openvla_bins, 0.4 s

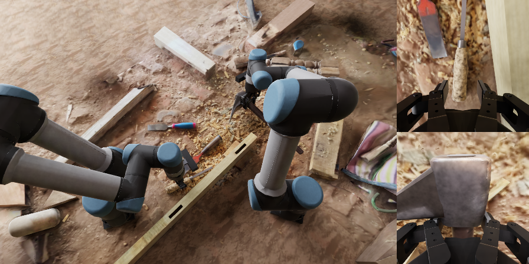R 273 -149 1195, 4 67 75, 79 -48 39, 52. L -88 208 966, 2 48 87, 52 74 -42, 44. Camera 1053, -2 -48 -88

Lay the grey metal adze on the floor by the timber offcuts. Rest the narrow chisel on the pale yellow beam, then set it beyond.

128 128 128 128 128 128 38 123 132 132 128 130 131 166
